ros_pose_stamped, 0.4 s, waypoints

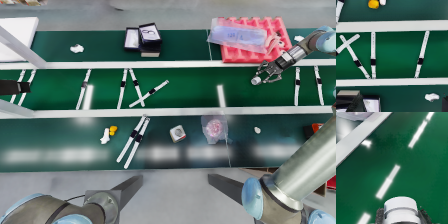R 632 -447 35, -32 63 -70, 89 45 0, 40. L 376 437 438, 49 1 -87, 1 100 1, 88. Camera 221 80 707, 32 -1 -95, -2 -100 0
right_pose: {position: {x: 0.6324, y: -0.4465, z: 0.0350}, orientation: {x: -0.485, y: -0.786, z: -0.199, w: 0.328}}
right_gripper: {position: 0.0398}
left_pose: {position: {x: 0.3756, y: 0.4370, z: 0.4382}, orientation: {x: 0.005, y: 0.968, z: 0.004, w: 0.253}}
left_gripper: {position: 0.0876}

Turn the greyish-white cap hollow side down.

right_pose: {position: {x: 0.6331, y: -0.4466, z: 0.0461}, orientation: {x: -0.490, y: -0.796, z: -0.186, w: 0.304}}
right_gripper: {position: 0.0000}
